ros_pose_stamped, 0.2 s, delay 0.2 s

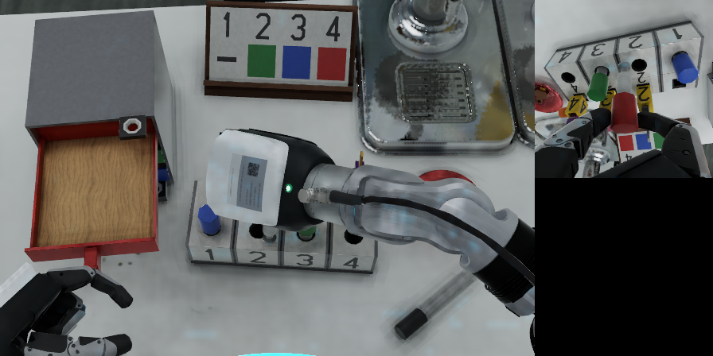R 324 17 158, 34 -14 -93, 29 96 -3, 25, tips 11 112 168, 7 158 176, -1 112 105, -22 117 102, -41 128 102. L 190 163 166, 4 -96 -27, 95 13 -30, 40, tips 13 106 164, 20 168 177, 17 111 102, 38 117 97, 57 126 94. Camera -18 -4 843, 48 3 -88, 2 -100 -3
right_pose: {position: {x: 0.3239, y: 0.0170, z: 0.1579}, orientation: {x: 0.140, y: 0.972, z: -0.043, w: 0.182}}
right_gripper: {position: 0.0249}
right_thumb: {thumb_x: 0.0114, thumb_y: 0.1122, thumb_z: 0.1682}
right_index: {index_x: 0.0074, index_y: 0.1579, index_z: 0.1757}
right_middle: {middle_x: -0.0012, middle_y: 0.1121, middle_z: 0.1045}
right_ring: {ring_x: -0.0219, ring_y: 0.1170, ring_z: 0.1018}
right_little: {little_x: -0.0411, little_y: 0.1276, little_z: 0.1022}
left_pose: {position: {x: 0.1898, y: 0.1631, z: 0.1662}, orientation: {x: 0.453, y: 0.656, z: -0.481, w: 0.364}}
left_gripper: {position: 0.0402}
left_thumb: {thumb_x: 0.0135, thumb_y: 0.1060, thumb_z: 0.1642}
left_index: {index_x: 0.0197, index_y: 0.1680, index_z: 0.1773}
left_middle: {middle_x: 0.0170, middle_y: 0.1115, middle_z: 0.1017}
left_ring: {ring_x: 0.0378, ring_y: 0.1172, ring_z: 0.0968}
left_little: {little_x: 0.0570, little_y: 0.1256, little_z: 0.0935}

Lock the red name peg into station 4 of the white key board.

right_pose: {position: {x: 0.3147, y: 0.0111, z: 0.1621}, orientation: {x: 0.097, y: 0.986, z: -0.019, w: 0.133}}
right_gripper: {position: 0.0074}
right_index: {index_x: 0.0074, index_y: 0.1578, index_z: 0.1757}
right_ring: {ring_x: -0.0219, ring_y: 0.1170, ring_z: 0.1017}
right_little: {little_x: -0.0411, little_y: 0.1276, little_z: 0.1021}
left_pose: {position: {x: 0.1898, y: 0.1632, z: 0.1663}, orientation: {x: 0.453, y: 0.656, z: -0.481, w: 0.364}}
left_gripper: {position: 0.0472}
left_thumb: {thumb_x: 0.0134, thumb_y: 0.1064, thumb_z: 0.1641}
left_index: {index_x: 0.0197, index_y: 0.1673, index_z: 0.1772}
